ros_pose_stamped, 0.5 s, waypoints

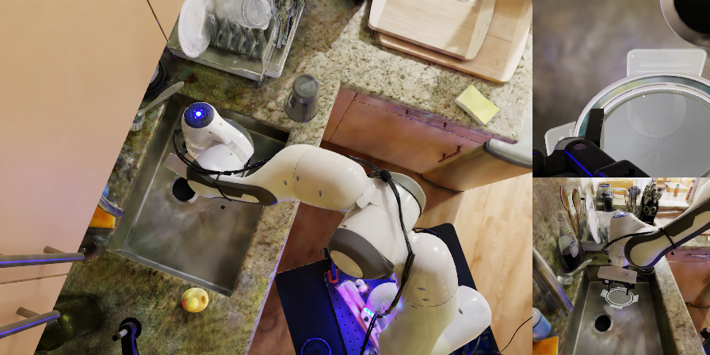R 550 406 154, -12 13 -98, 74 67 -1, 82. Camera 274 299 1387, 16 -4 -99, -28 -96 0
pose: {position: {x: 0.5504, y: 0.4059, z: 0.1539}, orientation: {x: -0.406, y: -0.909, z: -0.033, w: 0.082}}
gripper: {position: 0.0822}

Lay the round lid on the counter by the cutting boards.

pose: {position: {x: 0.5364, y: 0.4260, z: 0.0720}, orientation: {x: -0.397, y: -0.910, z: -0.046, w: 0.107}}
gripper: {position: 0.0819}
